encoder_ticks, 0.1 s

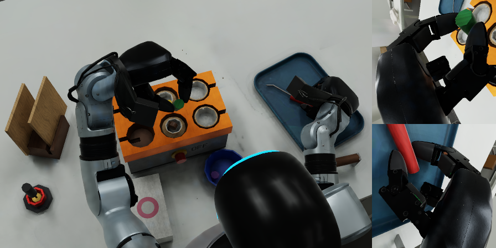R joints -11 -13 -26 -3 -65 44 29, 283 -317 10, 27 24 -93, 65 -76 -1, 16, tips 13 75 130, 13 95 129, -36 41 63. L joints -66 18 -5 27 5 -24 -70, 291 2 234, -39 -31 -86, -15 95 -28, 16, tips 5 -77 128, 5 -96 128, -41 -45 60. Camera -69 135 950, 40 -17 -90, -39 -92 0
1924,1901,1751,2015,1307,2546,2374,16,13,75,130,13,95,129,-36,41,63,1302,2254,1988,2360,2110,1770,1248,16,5,-77,128,5,-96,128,-41,-45,60

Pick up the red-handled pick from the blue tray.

1926,1900,1749,2013,1311,2549,2379,31,13,75,130,13,95,129,-36,41,63,1302,2254,1988,2360,2109,1770,1248,0,5,-77,127,5,-96,128,-41,-45,60
